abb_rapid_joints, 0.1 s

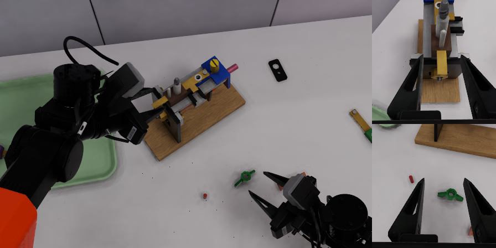R joints 44 79 -16 -40 -1 -2, 232 -117 118, 71 62 -34, 66 -75 1, 43. L joints -22 110 -87 11 -32 22, 402 63 174, 40 -77 -49, -89 -46 -1, 40. Camera 71 47 912, 36 -5 -93, -14 -99 0
T_ROB_R: MoveAbsJ [44.2,78.8,-16.4,-40.4,-1.5,-2.3], vmax, fine, tool0;
T_ROB_R: g_MoveTo 42.8;
T_ROB_L: MoveAbsJ [-22.1,110.4,-86.6,11.1,-32.5,22.1], vmax, fine, tool0;
T_ROB_L: g_MoveTo 39.8;

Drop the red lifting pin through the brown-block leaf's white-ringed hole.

T_ROB_R: MoveAbsJ [49.7,86.0,-15.9,-43.2,-4.6,-0.1], vmax, fine, tool0;
T_ROB_R: g_MoveTo 41.3;
T_ROB_L: g_MoveTo 39.7;
